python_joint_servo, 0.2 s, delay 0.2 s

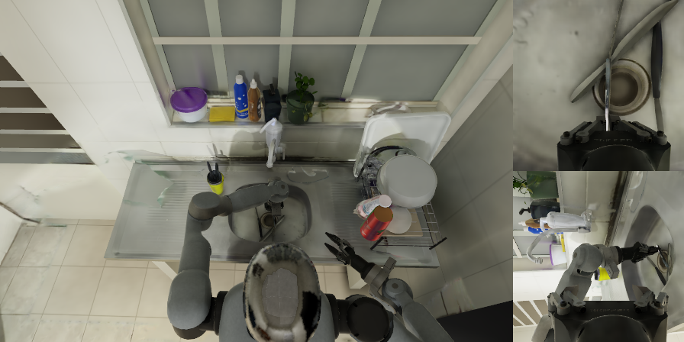R joints -143 35 62 128 125 -25 -22, 303 -205 193, 69 70 -17, -12 -12 -99, 85. L joints -3 -80 76 -60 28 -20 60, 549 -9 -95, 14 1 -99, -9 100 -1, 7. Camera -101 30 1287, 54 3 -84, 3 -100 -2
right.servo_j([-2.487, 0.613, 1.081, 2.241, 2.182, -0.440, -0.386])
right.gripper.move(0.085)
left.servo_j([-0.054, -1.405, 1.321, -1.047, 0.496, -0.357, 1.041])
left.gripper.move(0.007)

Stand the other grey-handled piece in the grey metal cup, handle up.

right.gripper.move(0.086)
left.servo_j([-0.115, -1.335, 1.297, -1.197, 0.479, -0.312, 1.091])
left.gripper.move(0.000)
